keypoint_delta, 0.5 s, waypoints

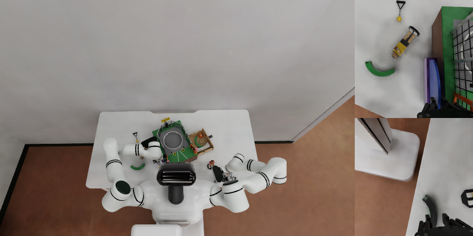R 258 1393 307, -10 99 -3, -28 0 96, 28. L -139 1301 396, 0 99 12, 91 -5 42, 15. Camera 1441, -2 88 48, 100 2 0

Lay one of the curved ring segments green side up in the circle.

R499522501498501504501501496 L501500500503500501494500498
